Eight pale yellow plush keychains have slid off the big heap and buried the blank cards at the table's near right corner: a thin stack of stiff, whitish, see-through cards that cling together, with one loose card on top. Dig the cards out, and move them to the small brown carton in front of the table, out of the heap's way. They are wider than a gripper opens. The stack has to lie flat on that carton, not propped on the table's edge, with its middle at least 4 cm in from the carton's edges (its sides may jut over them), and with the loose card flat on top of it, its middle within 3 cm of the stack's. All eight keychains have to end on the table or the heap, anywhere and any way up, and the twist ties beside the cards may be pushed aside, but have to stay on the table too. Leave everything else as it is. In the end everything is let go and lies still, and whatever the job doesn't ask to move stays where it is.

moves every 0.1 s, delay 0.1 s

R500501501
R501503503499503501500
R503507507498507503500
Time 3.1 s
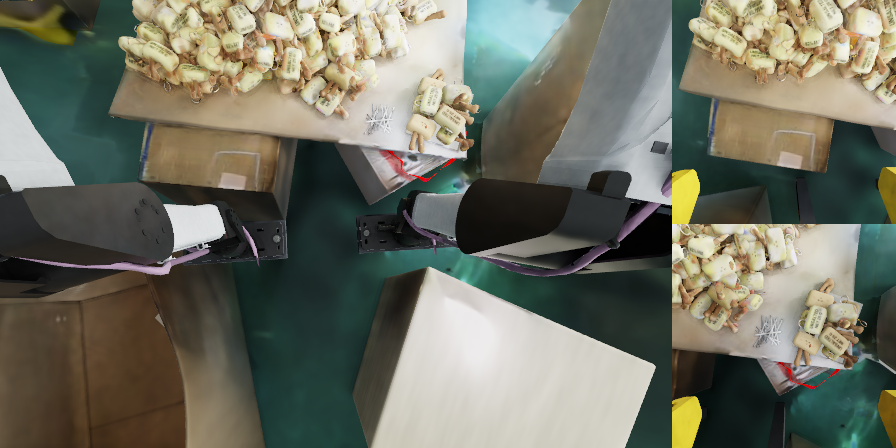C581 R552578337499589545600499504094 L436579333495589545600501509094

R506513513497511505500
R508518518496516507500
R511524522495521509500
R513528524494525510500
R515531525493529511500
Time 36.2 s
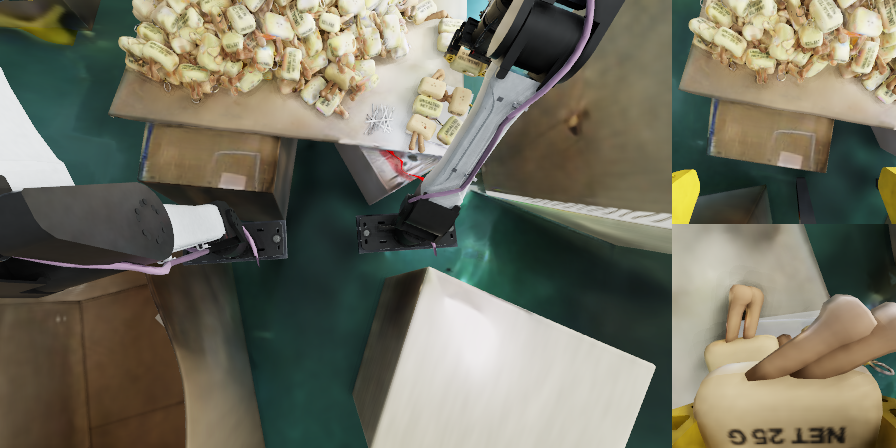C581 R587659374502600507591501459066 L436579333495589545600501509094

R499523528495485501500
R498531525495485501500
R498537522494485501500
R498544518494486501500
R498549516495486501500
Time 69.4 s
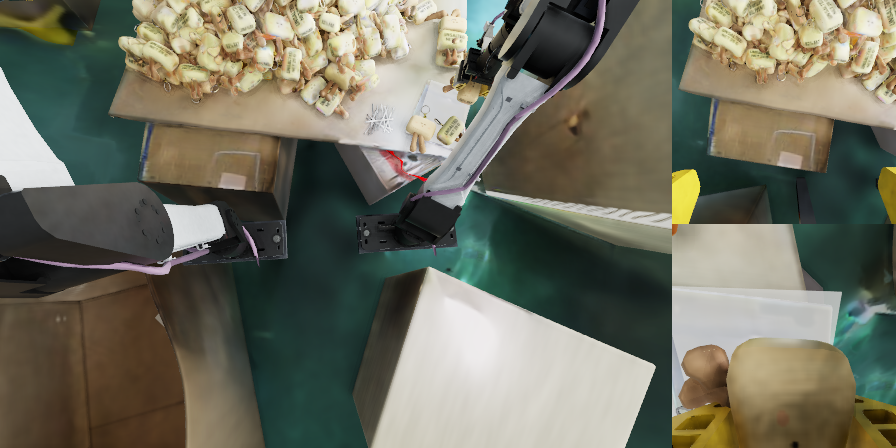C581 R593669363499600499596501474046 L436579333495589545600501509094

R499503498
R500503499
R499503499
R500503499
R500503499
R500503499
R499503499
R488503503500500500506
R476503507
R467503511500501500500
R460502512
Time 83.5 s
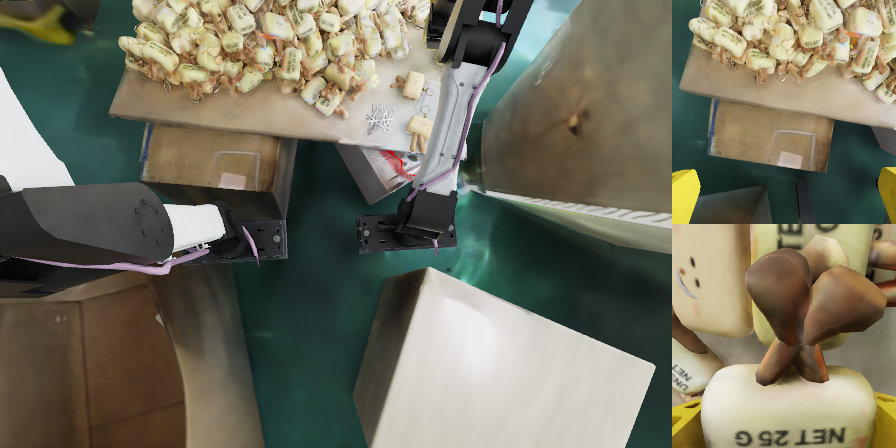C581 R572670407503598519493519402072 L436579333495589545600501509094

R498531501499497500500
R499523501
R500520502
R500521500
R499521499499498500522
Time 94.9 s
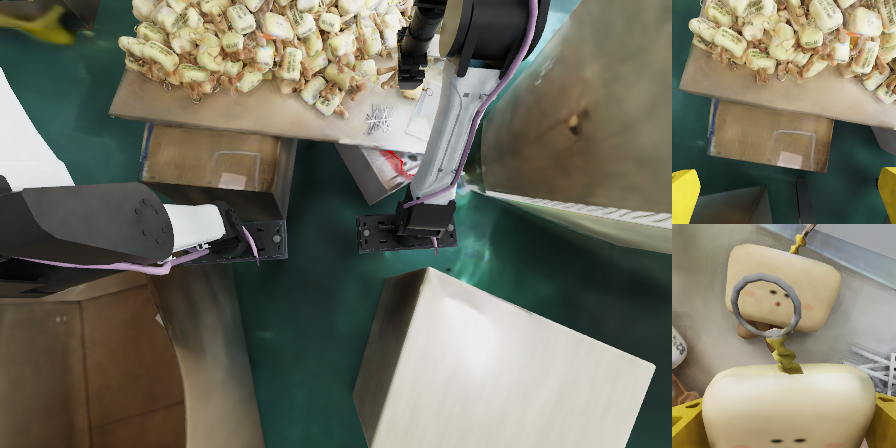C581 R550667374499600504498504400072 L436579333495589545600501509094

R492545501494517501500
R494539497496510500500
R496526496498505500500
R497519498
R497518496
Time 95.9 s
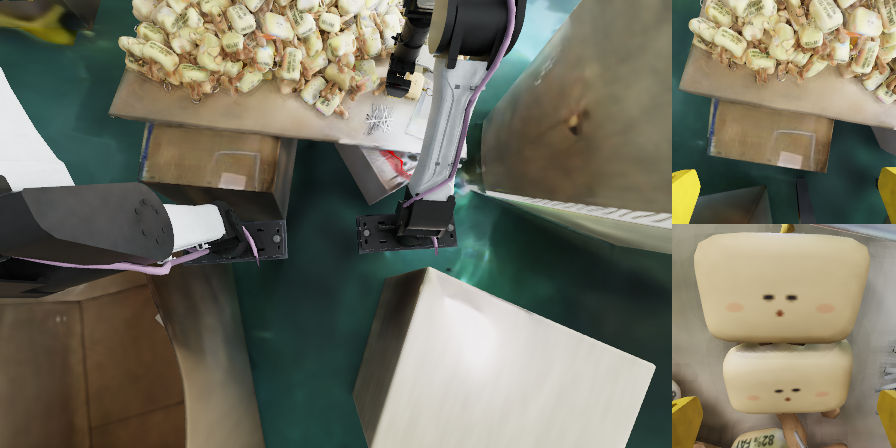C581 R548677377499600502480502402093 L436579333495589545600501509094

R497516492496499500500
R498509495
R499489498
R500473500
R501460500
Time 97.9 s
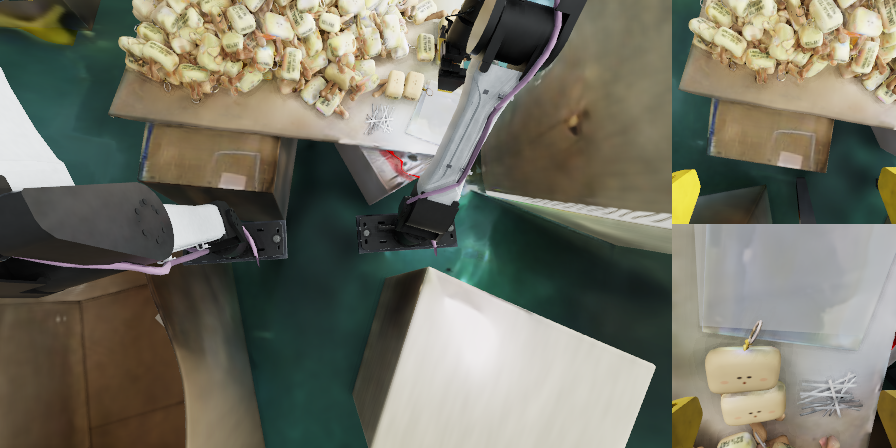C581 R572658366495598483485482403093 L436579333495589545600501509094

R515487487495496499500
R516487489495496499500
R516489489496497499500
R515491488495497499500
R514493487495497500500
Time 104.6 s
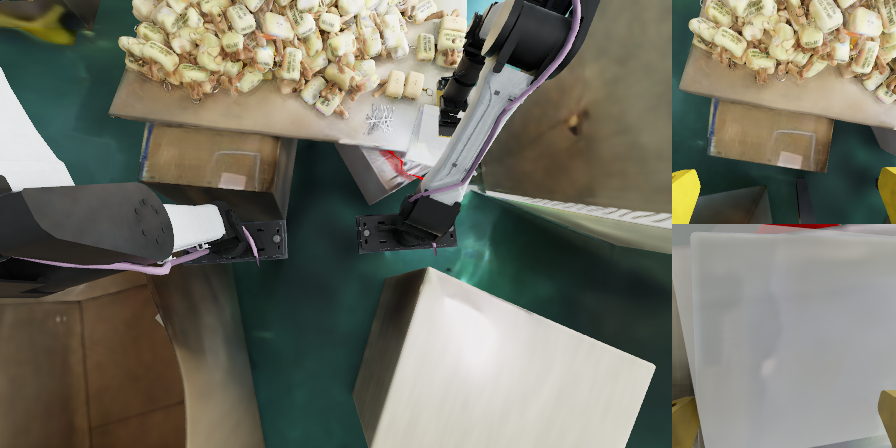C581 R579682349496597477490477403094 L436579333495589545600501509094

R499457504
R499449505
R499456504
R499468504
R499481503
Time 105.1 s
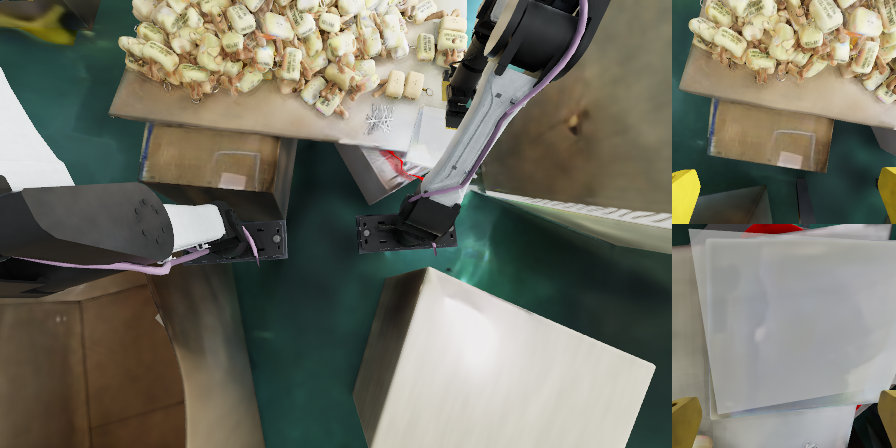C581 R579672349495596474490474404094 L436579333495589545600501509094

R498487502
R499488504
R500489505
R501489505503501499500
R501491505
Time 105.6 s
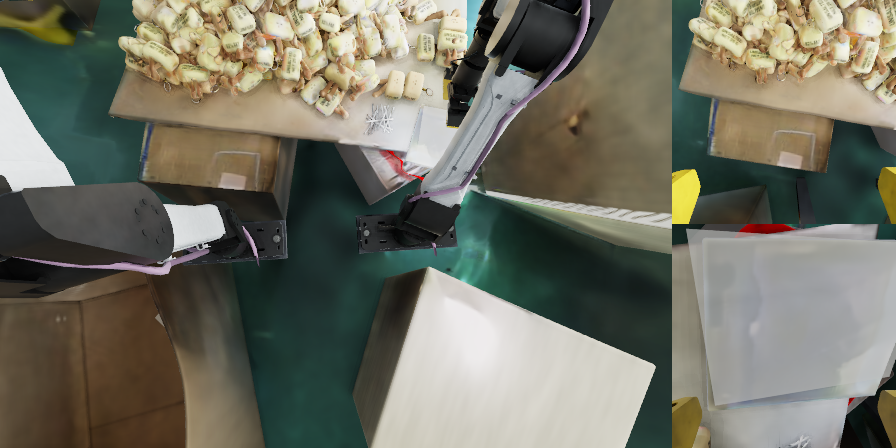C581 R579670349495596474490473404094 L436579333495589545600501509094

R500495503
R499499502
hold
hold
R501501492508499500500
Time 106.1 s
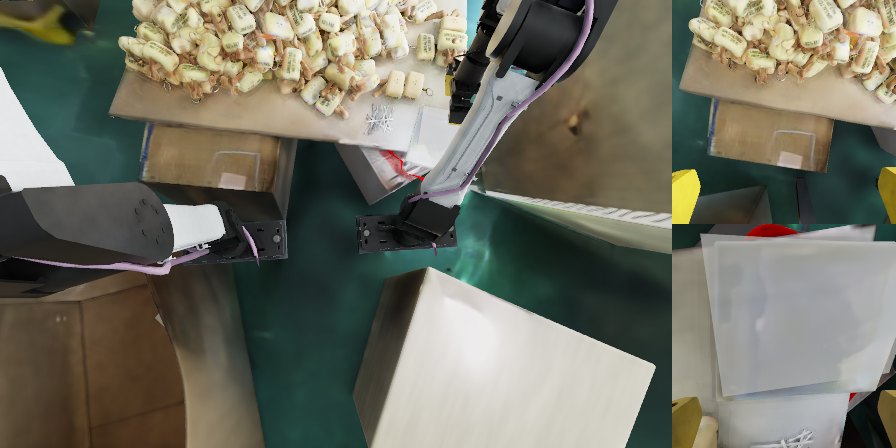C581 R579668350496597475489475404094 L436579333495589545600501509094

R502501484515497501500
R501501477522495502495
R507502483528494502495
R509504490531492501493
R508505494532490500493
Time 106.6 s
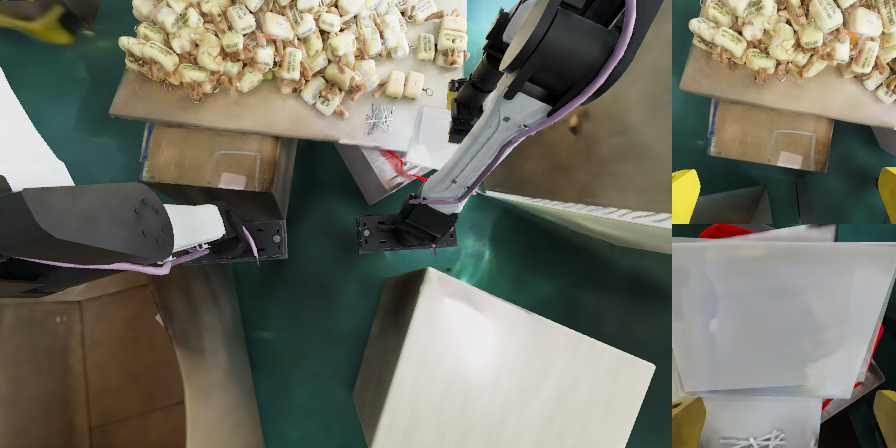C581 R578666337494599491490490401088 L436579333495589545600501509094

R507504496533489500493
R507503496533489500493
R508502495534489499493
R507501495534488499493
R506501495534487498493
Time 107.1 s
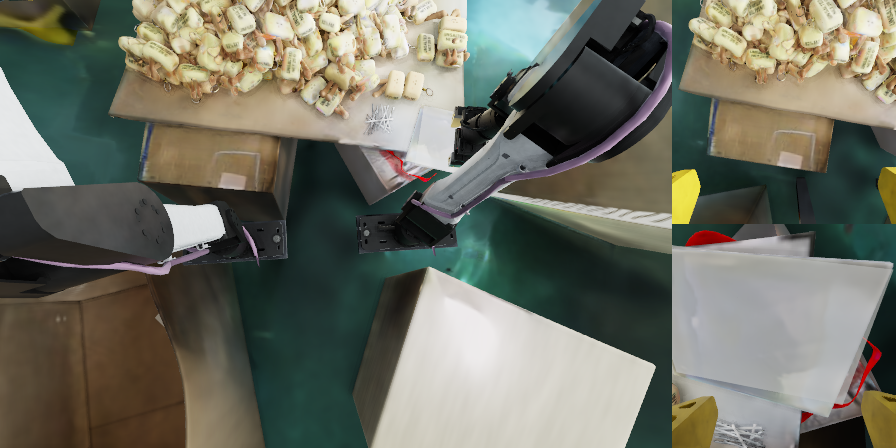C581 R580668326492597522493521402075 L436579333495589545600501509094

R506499496535486497493
R505499495535486496493
R505498494536486496493
R504498494536485495493
R500501491535485496493
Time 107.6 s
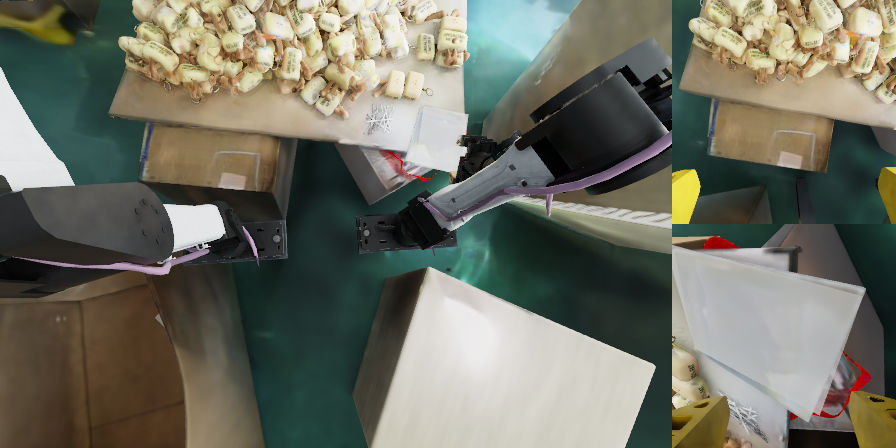C581 R582670317489585552496552415062 L436579333495589545600501509094

R496501489535485495493
R495500488535485495493
R495502491536486494493
R496503494535487493493
R491500499529489494493
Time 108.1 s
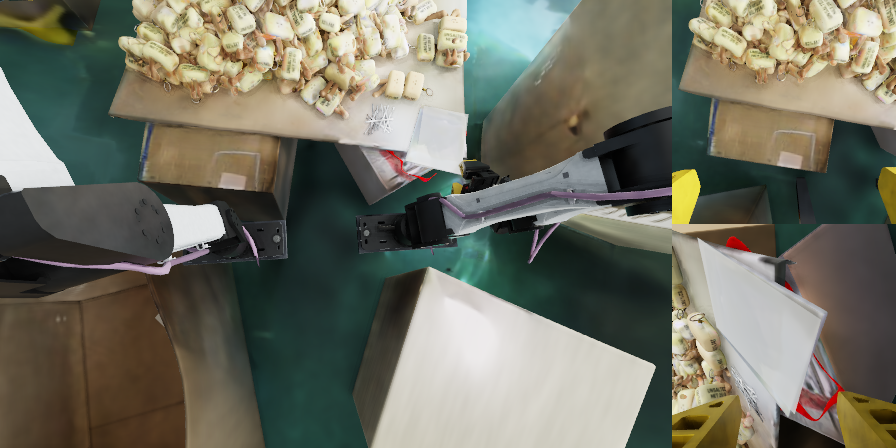C581 R585675308484563576501577437049 L436579333495589545600501509094

R487499504524492496493
R487498507520495497493
R488502507517497500493
R489503506515499501493
R491502505514501501493
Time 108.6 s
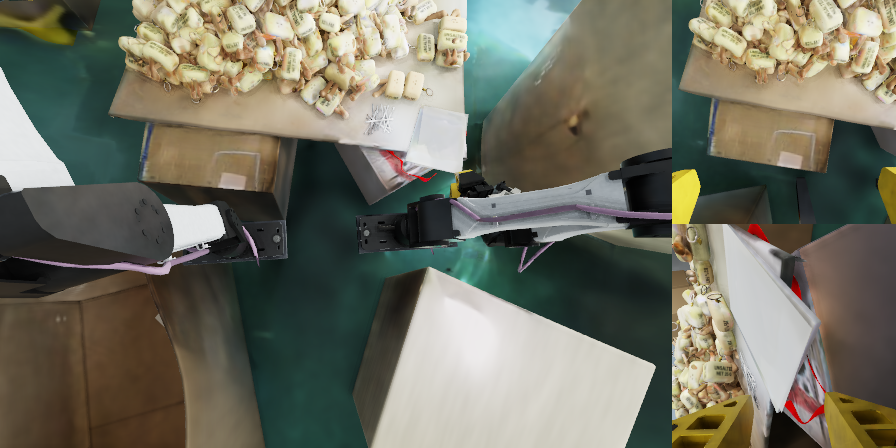C581 R585678307479548585509588453036 L436579333495589545600501509094

R491502505513501502495
R491502504513502502500
R491502504512502502500
R491499504510502502500
R491496504509502502500
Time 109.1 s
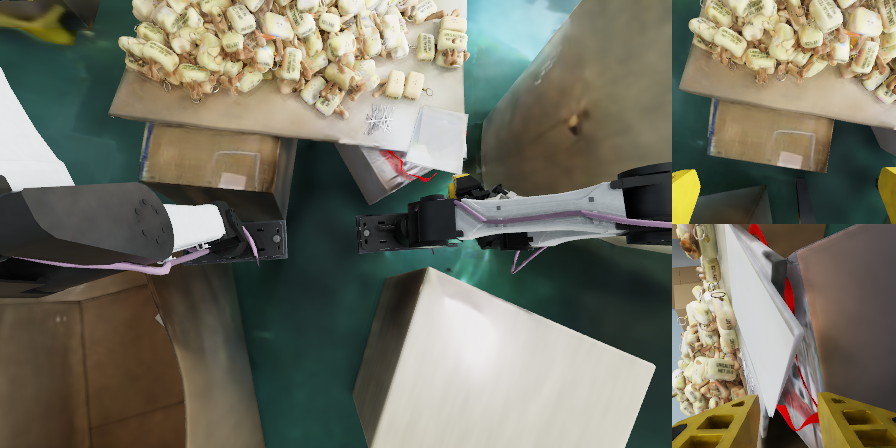C581 R585682307478541588510591460030 L436579333495589545600501509094

R491494504508502503500
R491495504507503503500
R490496504507503503500
R491496503506503503500
R492497503505502503500
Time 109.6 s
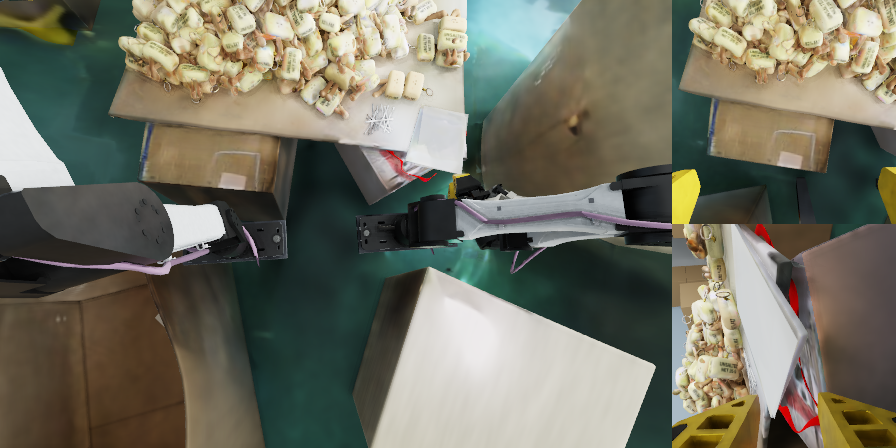C581 R585681308478538590510592463030 L436579333495589545600501509094

R495497502504502501500
R498498501
hold
hold
hold
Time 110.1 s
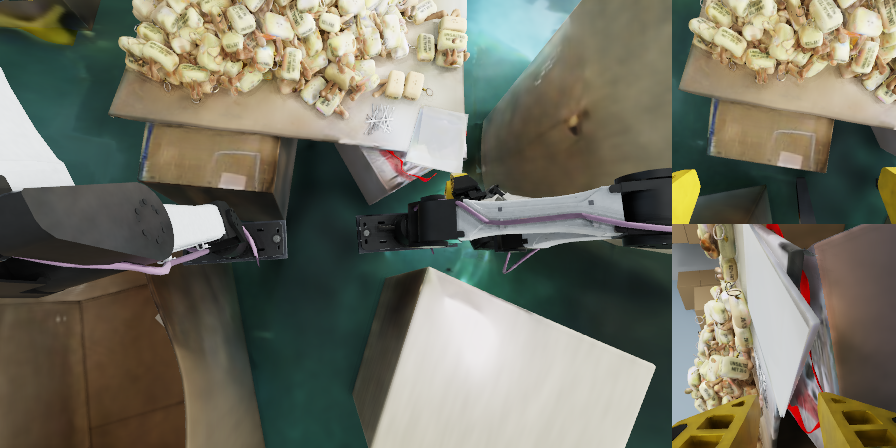C581 R583680309480534592508594467030 L436579333495589545600501509094

hold
R497504509499499500500
R494508518499498500500
R493511526
R495512529499498500500
R501513529
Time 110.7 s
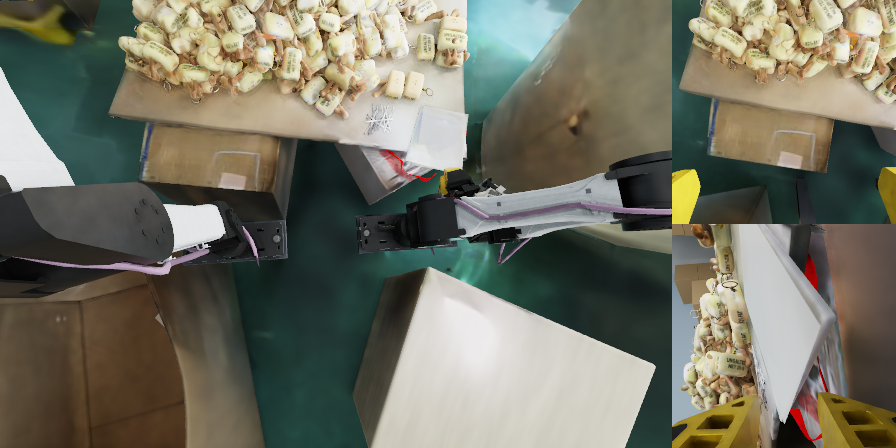C581 R579682314476534591508594467030 L436579333495589545600501509094

R506513530500501498500
R511508522501502497500
R515503514502503497500
R516499507502504496500
R512498504502503498500
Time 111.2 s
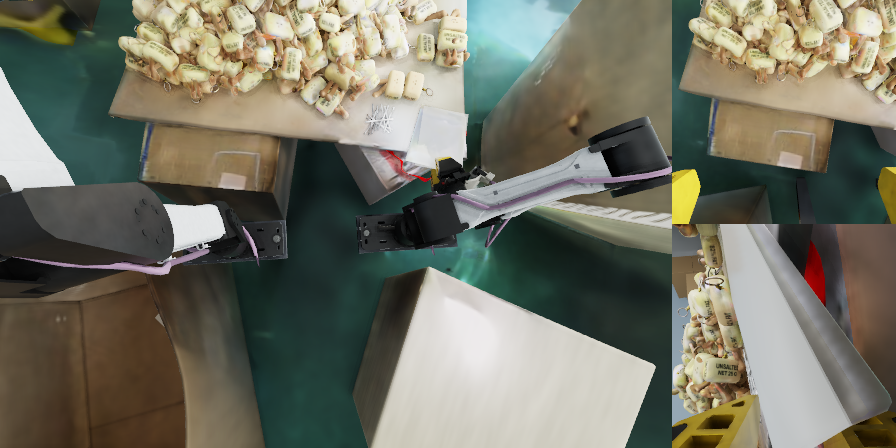C581 R577686321473535590508594466030 L436579333495589545600501509094

R508499503
R506499502
R505500502500501499469
R504500501500501499469
R502501500499500498486
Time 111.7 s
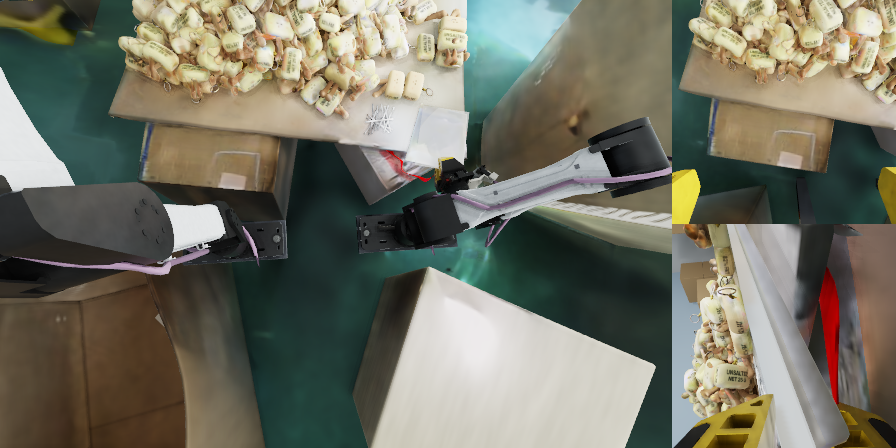C581 R578683323475529592505596472012 L436579333495589545600501509094

R503513497492500496490
R502515496490500496491
R502515496490500496491
R502503498492500496491
R502491500493500497491
R502479500495500497491
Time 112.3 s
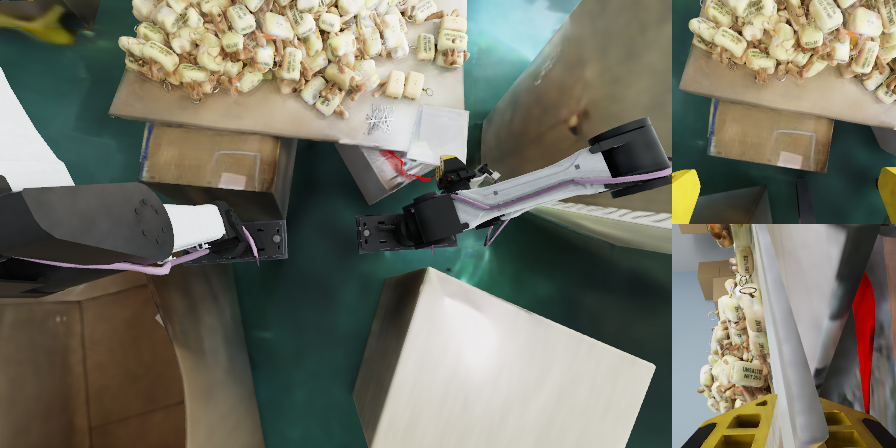C581 R578681323475525593505597475009 L436579333495589545600501509094

R502471502497500499491
R502467502499501500492
R500465501500501502493
R500462501503501503494
R500456502507500504494
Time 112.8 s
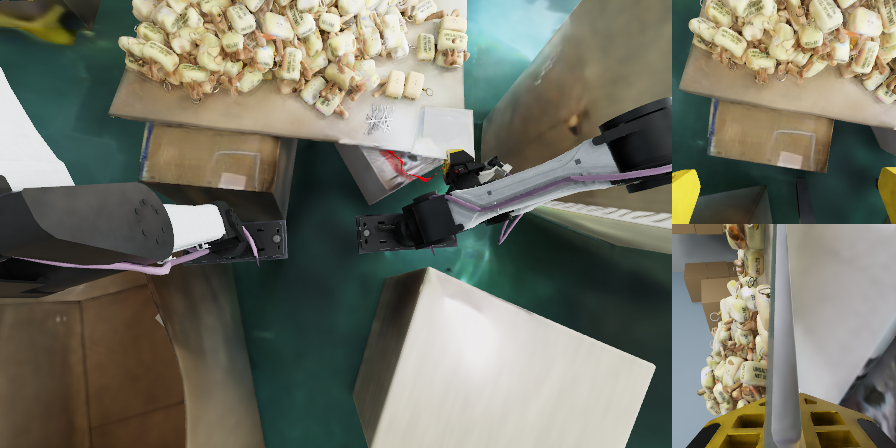C581 R579671323477532592509595469006 L436579333495589545600501509094

R498462503509499505494
R495470503510499506494
R493479503510499507494
R494481503510499506494
R496481504510498504494
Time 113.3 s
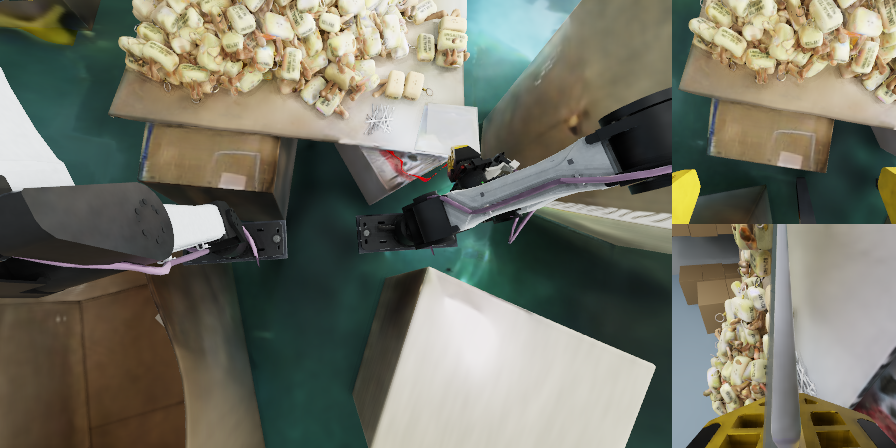C581 R579666323477534591508594467006 L436579333495589545600501509094

R497481504510498504494
R498481504511498503494
R500481505511499501494
R501482505511499500494
R500485504509499500494
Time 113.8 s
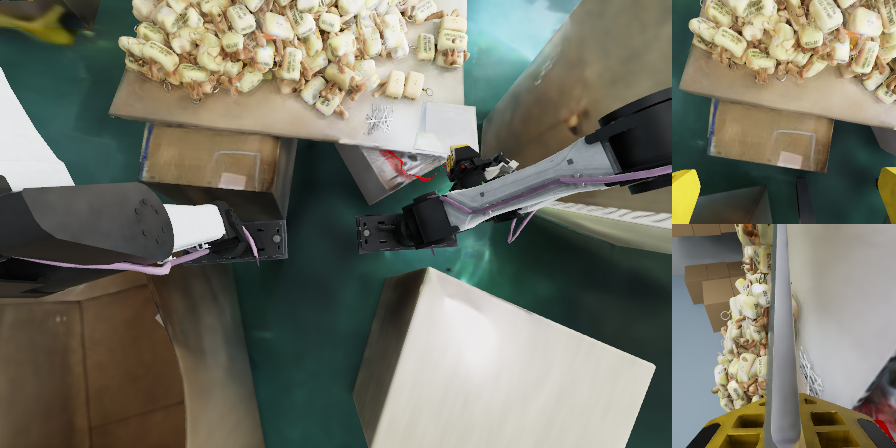C581 R578664323475531592505595469006 L436579333495589545600501509094

R499489502507499501494
R499493501505500501494
R500496501
hold
hold
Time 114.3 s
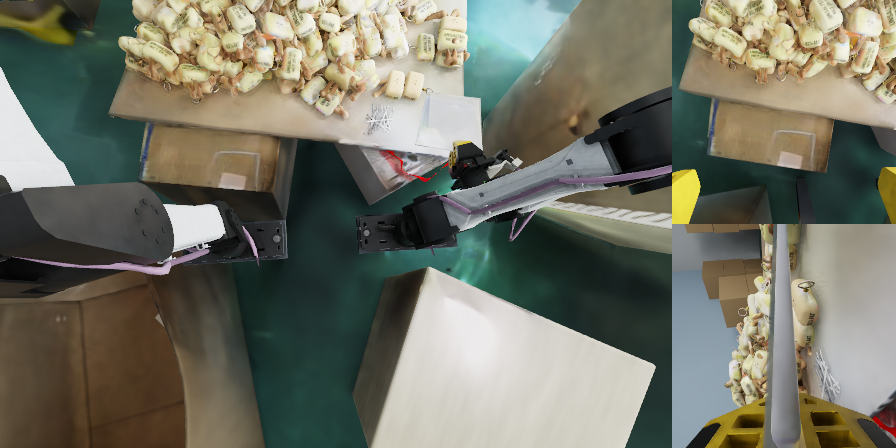C581 R578661324475524594505597477006 L436579333495589545600501509094

hold
R499502499
R499502499
hold
hold
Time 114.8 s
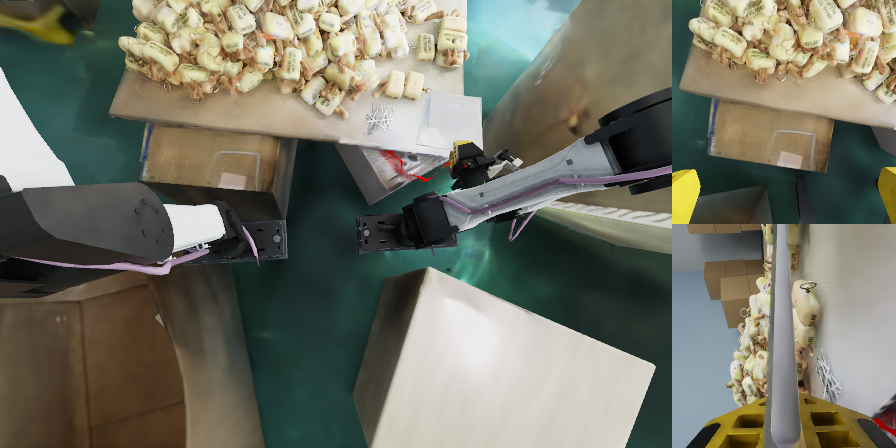C581 R578661324475524594505597477006 L436579333495589545600501509094

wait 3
R489496507499493500494
R478490514499486500494
R469484519499481499494
R465480520500479498494
R464479516499480498494
R463480513499481499494
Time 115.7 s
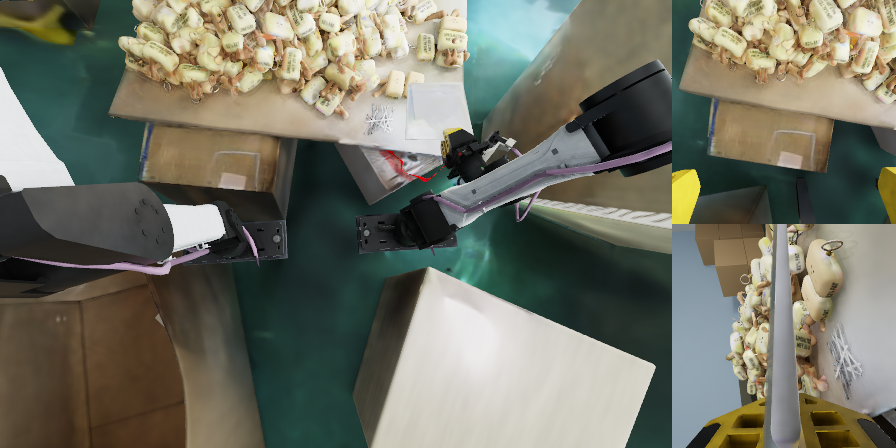C581 R569656330458524588509597478006 L436579333495589545600501509094

R462480511499481499494
R462480509499481500494
R462480507499481499494
R462480505499481499494
R459482503499481498494
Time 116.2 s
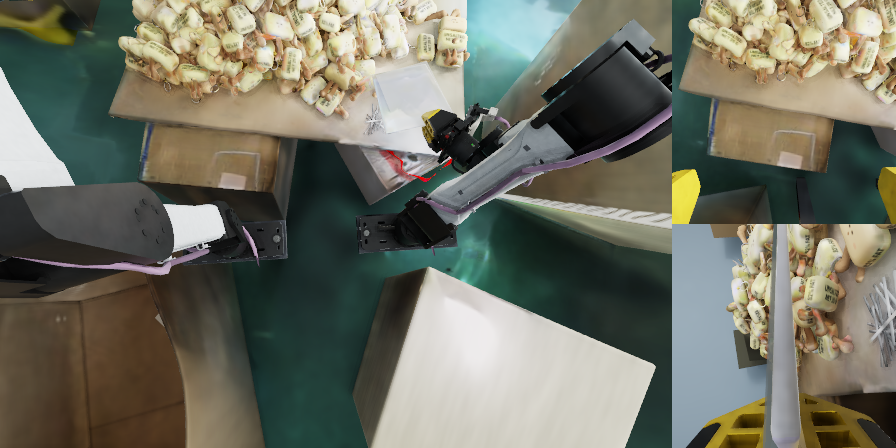C581 R554648334437524574515597481006 L436579333495589545600501509094

R458485501499481498494
R458489500499480496494
R458493500498480496494
R459497500499480494494
R460500501499480492494
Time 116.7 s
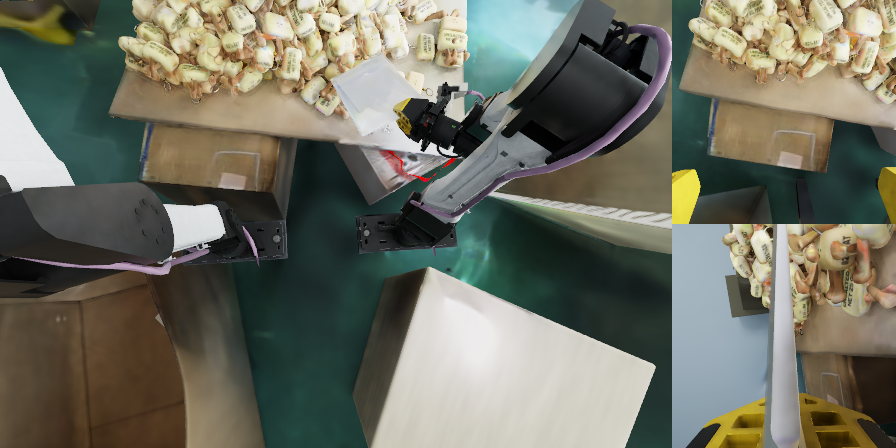C581 R536643334419524553520597486006 L436579333495589545600501509094

R461504501500481491494
R462507502500482490494
R463510503502483490494
R464512505503484490494
R465515506504486490494
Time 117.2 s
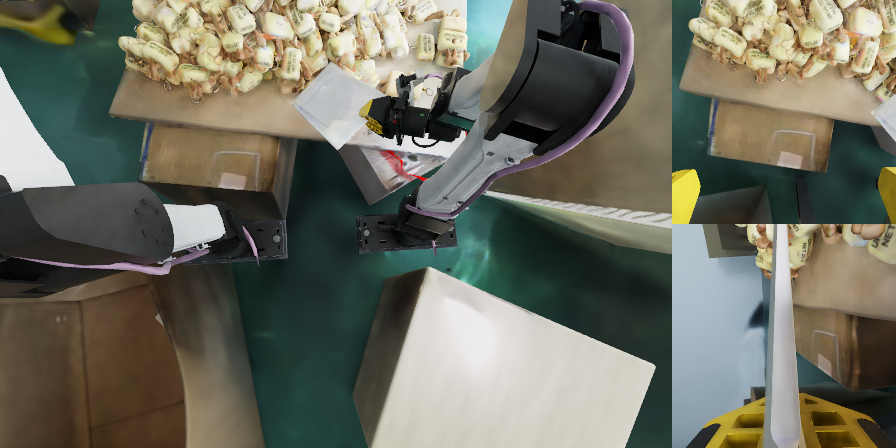C581 R517645332409529528528596492006 L436579333495589545600501509094

R465518507504487490494
R465520507505488490494
R465521507506489490494
R465520508508491491494
R464519509509492492494
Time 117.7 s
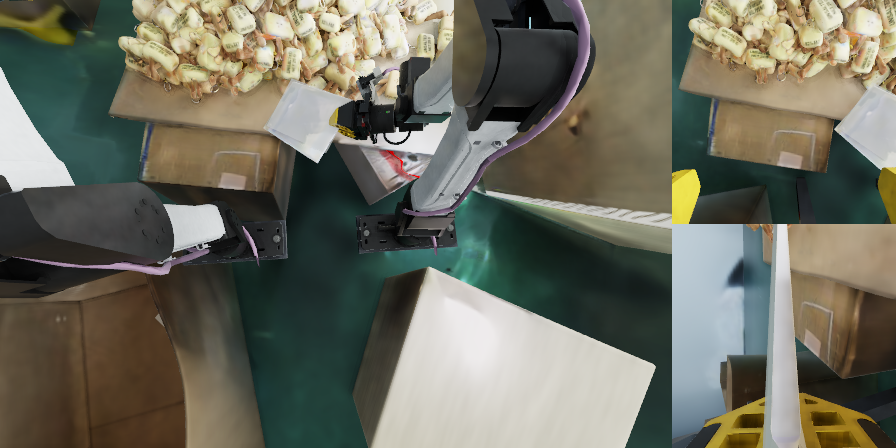C581 R501651329407536508536593501006 L436579333495589545600501509094

R463517508510493494494
R463515506510494495494
R462513504511494496494
R461511503511495497494
R461509500511496498494
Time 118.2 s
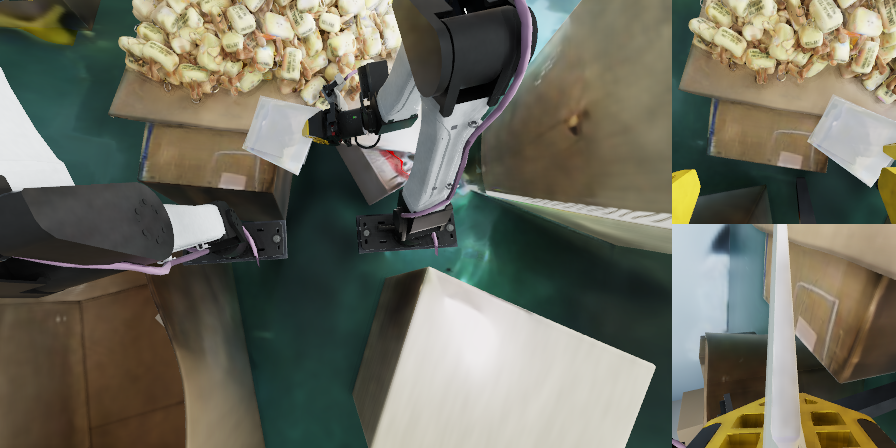C581 R486657325408540496539591511006 L436579333495589545600501509094

R461508499511496499494
R473504505510499499494
R476502504510500500494
R476501504510501501494
R475502503510500501494
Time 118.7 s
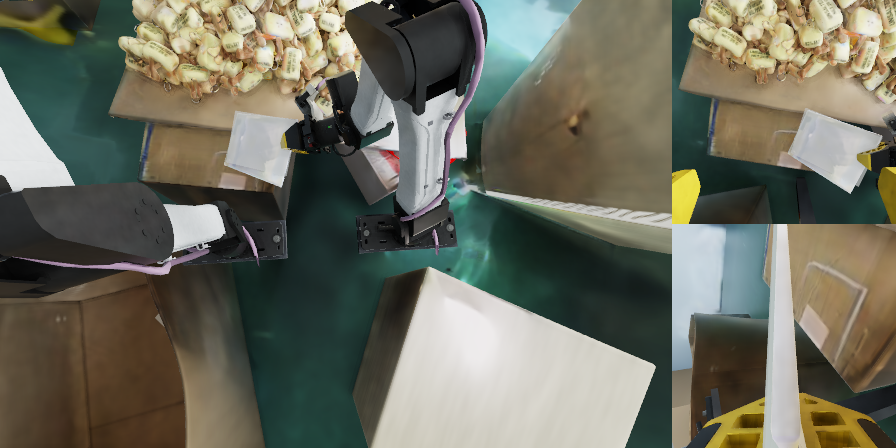C581 R475660320409540489538591519006 L436579333495589545600501509094

R481502503508501501494
R484499505508502501494
R486498507508503502494
R486499505508502501494
R486500503508501501494
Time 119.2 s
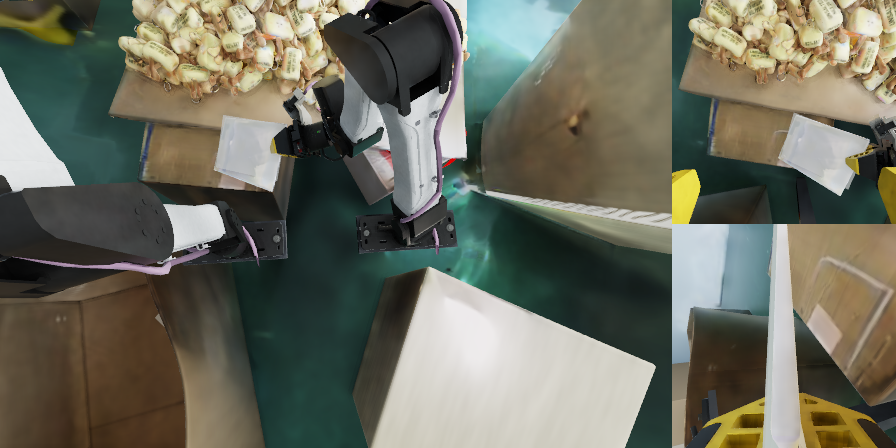C581 R469660317409539486535591522006 L436579333495589545600501509094

R488500504507502501494
R488500505507502501494
R488501505507503501494
R488500505508502501494
R490500507508503501494
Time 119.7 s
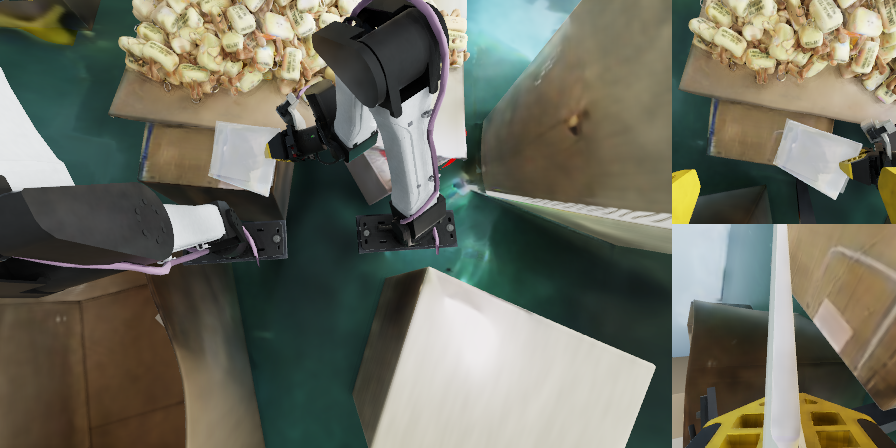C581 R466661314409538484534591523006 L436579333495589545600501509094

R493499509507503501494
R494499511507504501494
R495499510507504500494
R495499510507504500494
R495499510507504500494
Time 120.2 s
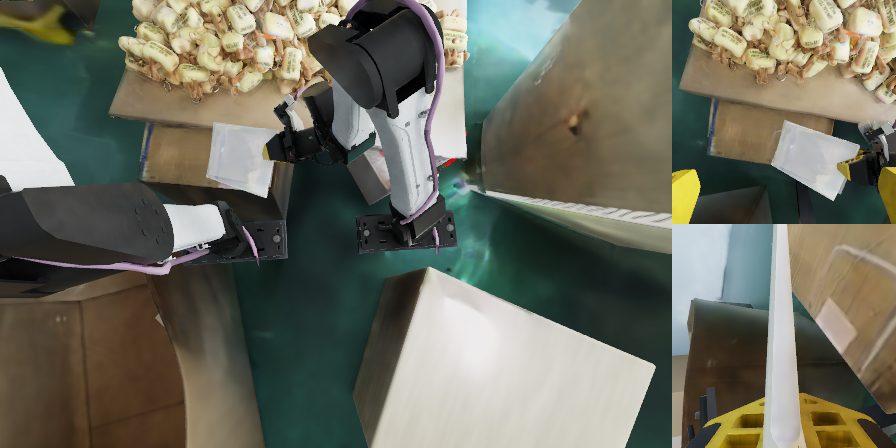C581 R465661314409538484534591524006 L436579333495589545600501509094

R496499509506503501494
R497499507504502501494
R498500504
R499499502
R499499501
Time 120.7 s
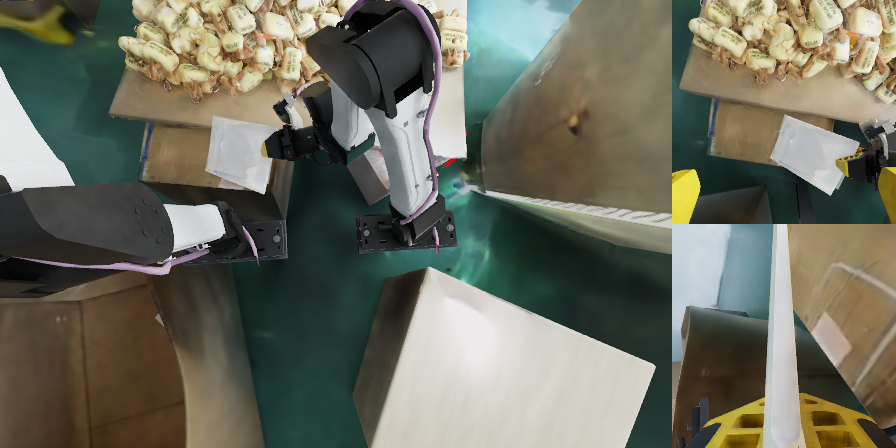C581 R464661316408539489534590528006 L436579333495589545600501509094

hold
hold
R500511499500498501508
R500523497500497502500
R501532496499496503500
R502532494500495504500
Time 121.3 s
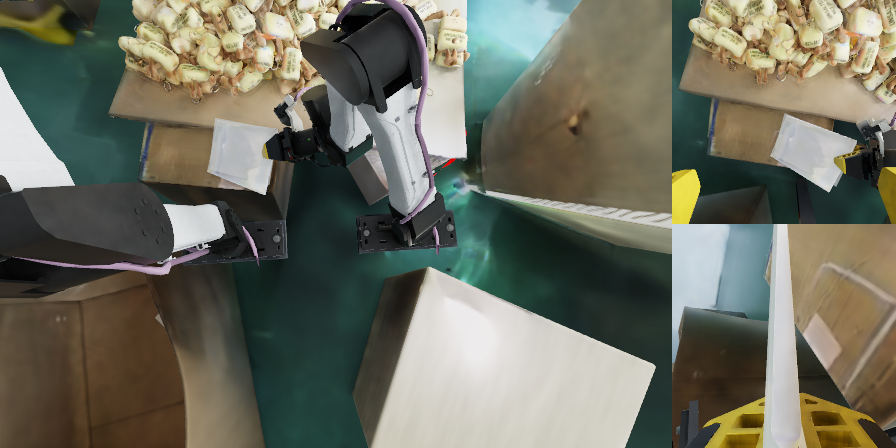C581 R464666316409539489535590527007 L436579333495589545600501509094

R502525496502494506500
R503525497502495504500
R506522496
R509525495
R511527495498500496500
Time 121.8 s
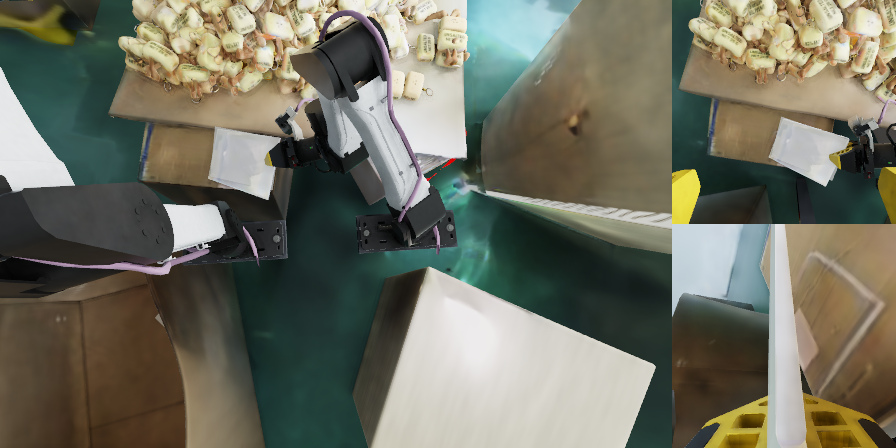C581 R463674315407532484526591532007 L436579333495589545600501509094

R511531495497501495500
R512528494495501494500
R511528493495502493500
R512528493494502492500
R511530493494503491500
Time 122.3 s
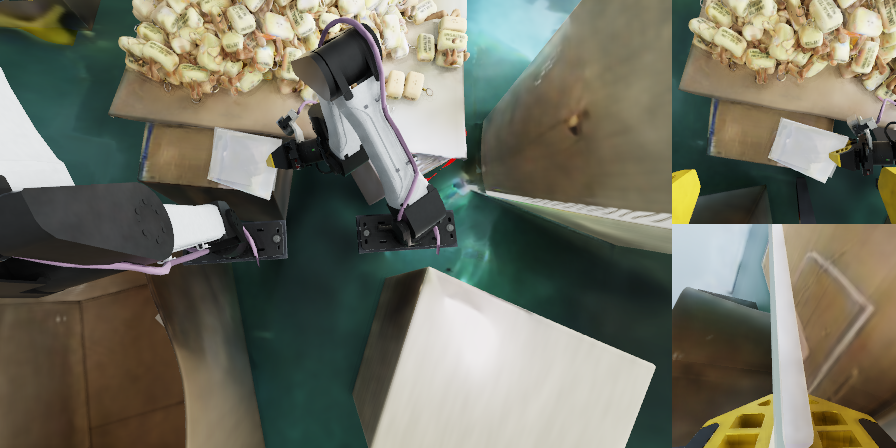C581 R464677316406528483521591536007 L436579333495589545600501509094

R512531493493503490500
R512533493493503490508
R512534493492504490500
R512532493492504489500
R512529492492504489500
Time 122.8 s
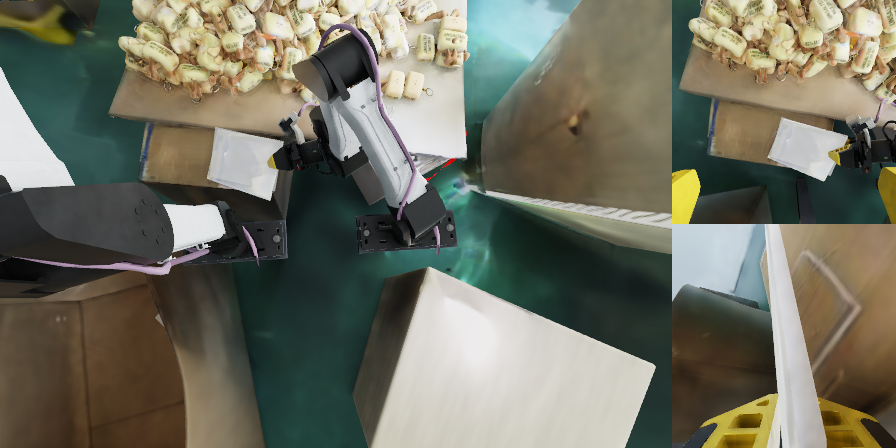C581 R464680316405526483519591537009 L436579333495589545600501509094

R512528492492504488500
R512528492492504488500
R512528492492504488500
R512528492492504488500
R511527493492504489500
R510525494493504489532
R510524494493504489532
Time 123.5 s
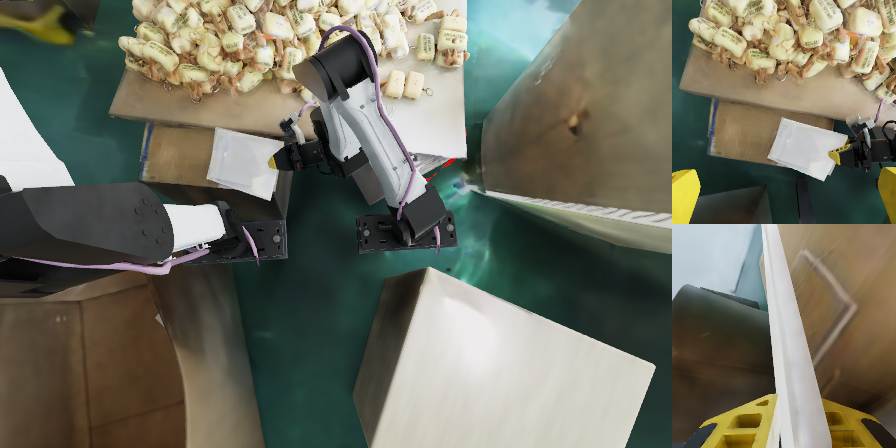C581 R464682316405528484521591536016 L436579333495589545600501509094

R507515494494502493519
R500500500500500500500
R500500500500500500500
R499497500
R498496499
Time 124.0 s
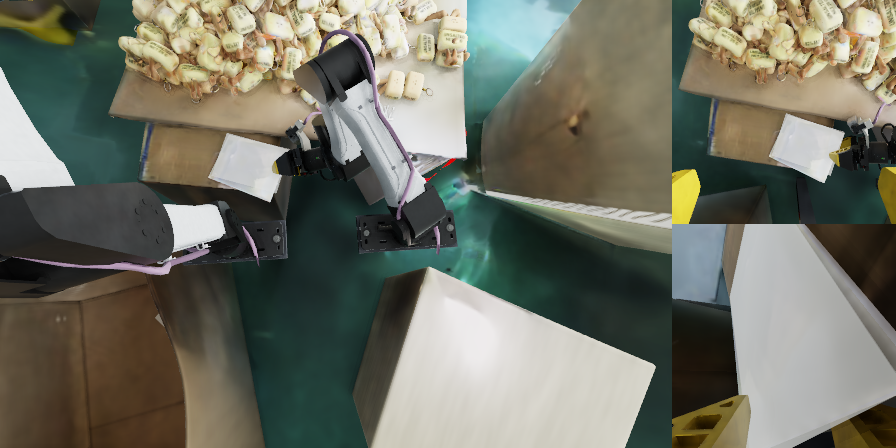C581 R467689316408537487531590531041 L436579333495589545600501509094

R497493500500498503500
R497493499499498503500
R497492499499498503500
R506490499499498503500
R514487500499498503500
R524485499499497503500
R531484501499498503500
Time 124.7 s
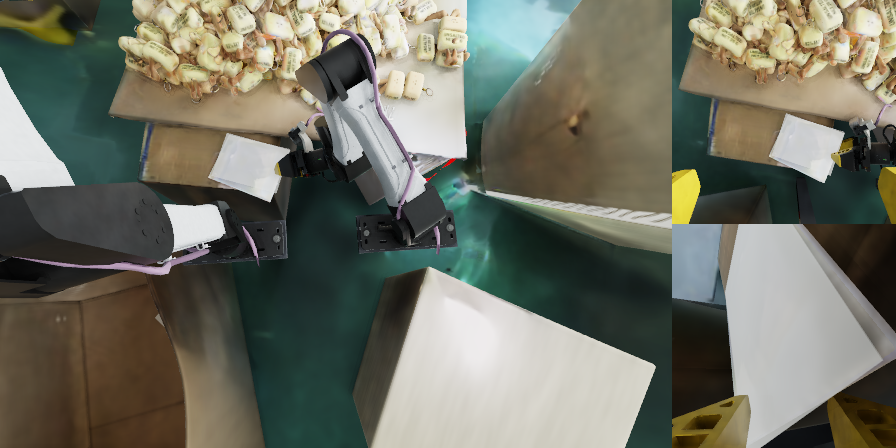C581 R470690315408537488532589531041 L436579333495589545600501509094

R529476502500497503500
R524469501501496504500
R516459500502494505500
R511456500502494506500
R510455497500495505500
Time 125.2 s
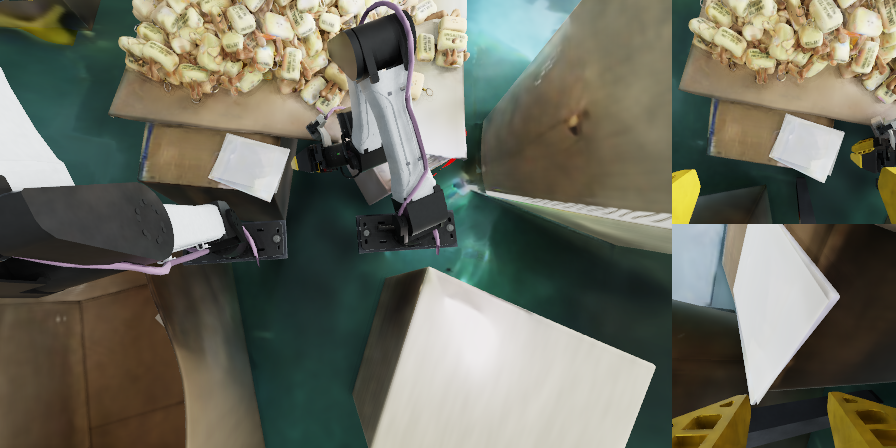C581 R481683317408539490534589531041 L436579333495589545600501509094

R510456496499496505500
R508467494498496504500
R504478495497496504500
R501488493496497504500
R500489496497497505500
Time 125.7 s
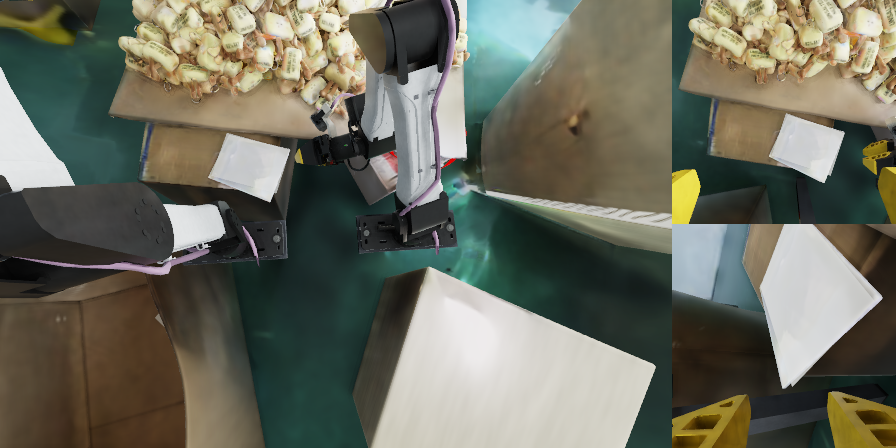C581 R484673317409539488534589532041 L436579333495589545600501509094

R499487499499498505500
R499487499499498505500
R498488501500499505500
R498490502501499504500
R499494501
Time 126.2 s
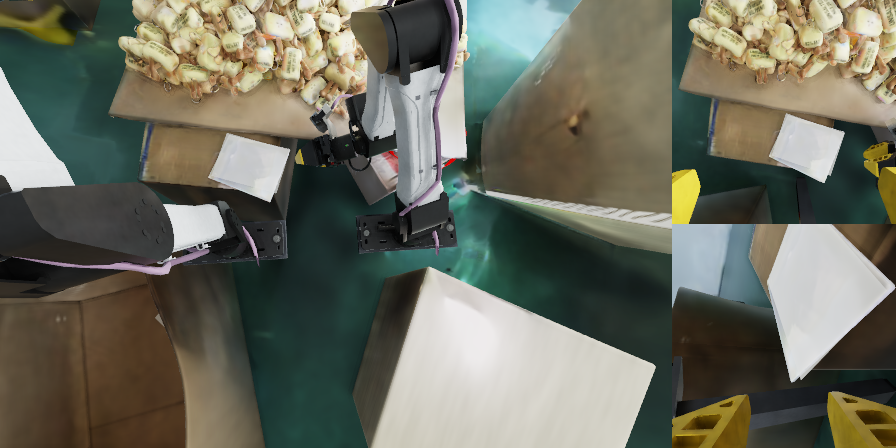C581 R484671316408536485531590530041 L436579333495589545600501509094

R499497501
hold
hold
hold
hold
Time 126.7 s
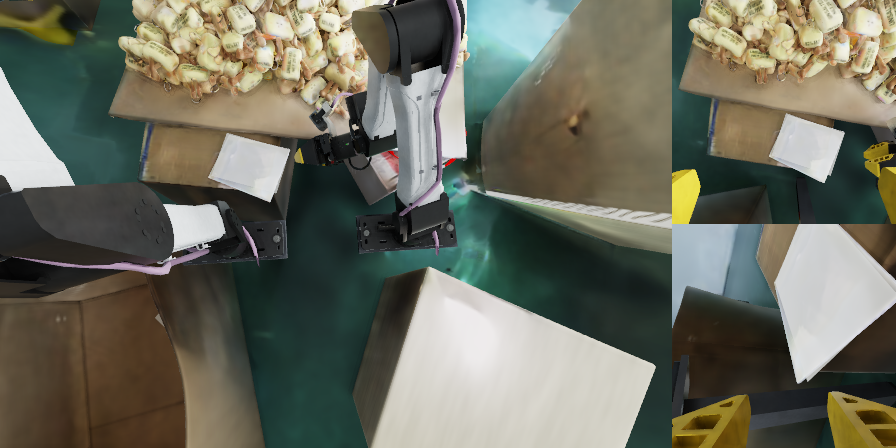C581 R484670316407534485529591531041 L436579333495589545600501509094

hold
hold
hold
hold
hold
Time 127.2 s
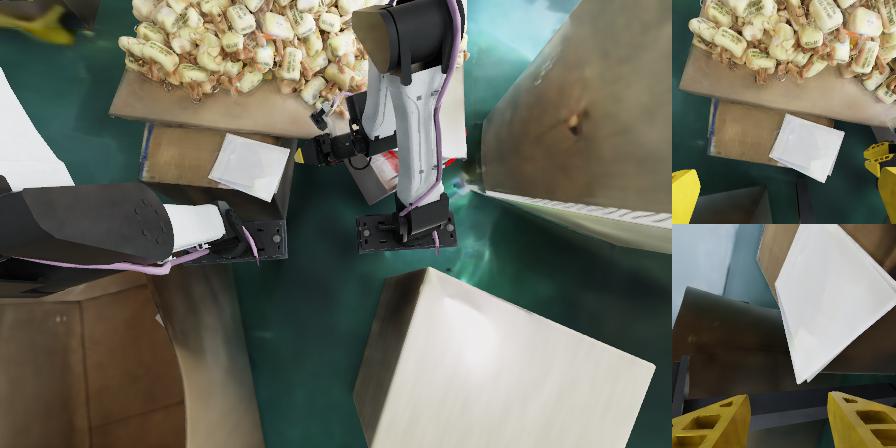C581 R484670316407534485529591531041 L436579333495589545600501509094

hold
hold
hold
hold
hold
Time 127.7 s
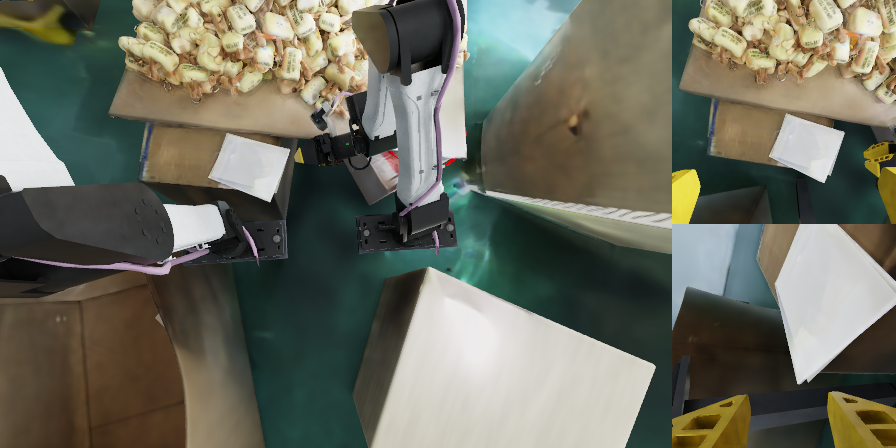C581 R484670316407534485529591531041 L436579333495589545600501509094

done
